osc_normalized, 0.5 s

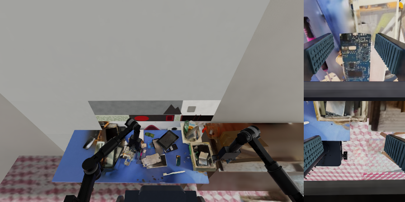R 322 -433 255, 0 2 -100, 2 -100 -2, 84. L 495 214 50, -6 18 -98, 40 91 14, 61. Camera -53 25 1278, 69 2 -72, 1 -100 -2

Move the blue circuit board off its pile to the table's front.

[0.000, 0.000, 0.000, 0.000, 0.000, 0.000, -1.00, -0.007, 0.017, -0.020, -0.002, -0.012, 0.001, -0.22]
